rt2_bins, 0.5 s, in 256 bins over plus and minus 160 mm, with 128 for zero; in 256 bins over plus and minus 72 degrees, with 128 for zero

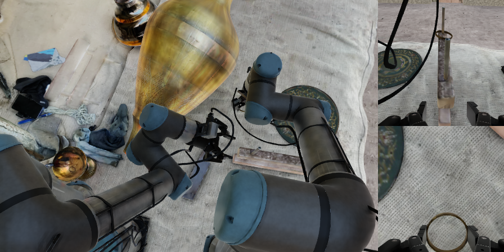R 549 -142 65, 3 7 -100, -58 82 4, 61. L 345 -95 165, -4 -76 -64, -100 6 0, 61. Camera 131 -29 1030, 30 9 -95, 13 -99 -5

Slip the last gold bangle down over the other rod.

0 92 94 174 129 143 65 105 128 128 128 128 128 128 76
